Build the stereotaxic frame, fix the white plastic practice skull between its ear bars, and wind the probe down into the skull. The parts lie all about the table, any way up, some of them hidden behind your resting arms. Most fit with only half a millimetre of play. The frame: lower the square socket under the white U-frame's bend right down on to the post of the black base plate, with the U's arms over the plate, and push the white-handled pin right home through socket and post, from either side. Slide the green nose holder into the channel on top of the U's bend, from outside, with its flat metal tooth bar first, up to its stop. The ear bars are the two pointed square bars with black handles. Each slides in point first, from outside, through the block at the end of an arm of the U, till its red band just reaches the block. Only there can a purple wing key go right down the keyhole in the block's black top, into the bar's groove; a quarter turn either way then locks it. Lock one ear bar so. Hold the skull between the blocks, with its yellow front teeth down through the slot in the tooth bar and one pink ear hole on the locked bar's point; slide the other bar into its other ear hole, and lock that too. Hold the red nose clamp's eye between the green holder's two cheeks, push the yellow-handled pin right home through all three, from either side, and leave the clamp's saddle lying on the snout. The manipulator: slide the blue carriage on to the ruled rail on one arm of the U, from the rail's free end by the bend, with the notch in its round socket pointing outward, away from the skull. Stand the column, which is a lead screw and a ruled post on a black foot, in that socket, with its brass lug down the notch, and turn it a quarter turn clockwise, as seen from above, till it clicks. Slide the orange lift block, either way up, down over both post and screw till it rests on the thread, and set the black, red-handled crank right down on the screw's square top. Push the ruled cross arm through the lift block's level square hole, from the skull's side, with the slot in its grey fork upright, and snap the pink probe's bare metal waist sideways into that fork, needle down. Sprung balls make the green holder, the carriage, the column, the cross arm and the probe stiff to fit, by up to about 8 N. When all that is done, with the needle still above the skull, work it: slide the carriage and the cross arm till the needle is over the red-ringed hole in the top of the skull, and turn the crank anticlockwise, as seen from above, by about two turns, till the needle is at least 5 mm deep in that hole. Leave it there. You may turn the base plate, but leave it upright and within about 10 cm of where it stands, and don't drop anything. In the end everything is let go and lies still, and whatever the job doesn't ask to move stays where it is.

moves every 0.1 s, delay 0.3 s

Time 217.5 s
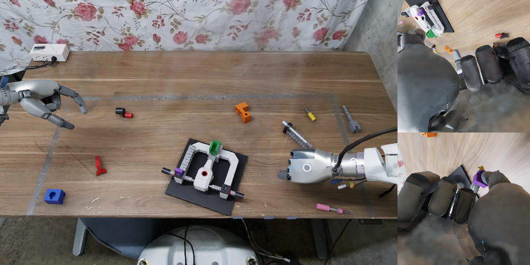C557 R562692339495588547596518477007e624606249 L417654360558573464514535593058e377620261

R475498493489501502495e493534513
R468495493487502503495
R475493498491501503495
R476495497490501502495
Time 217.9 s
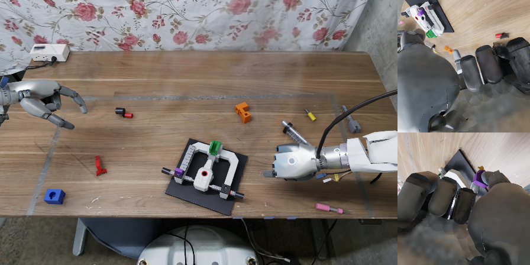C557 R551691335493595531594517471007e623609257 L417654360558573464514535593058e377620261

R470495494486502503495e488521522
R475496496490501503495e490516518
R477498497490502502495
R471496495487503502495
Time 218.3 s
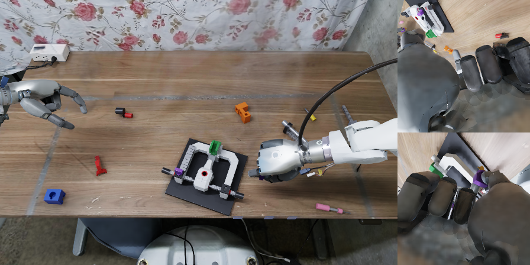C557 R538687333488598514592516465007e620619263 L417654360558573464514535593058e377620261

R475497496489502502495
R479499496491501502495
R479498496491502502495
R480498496491502502495
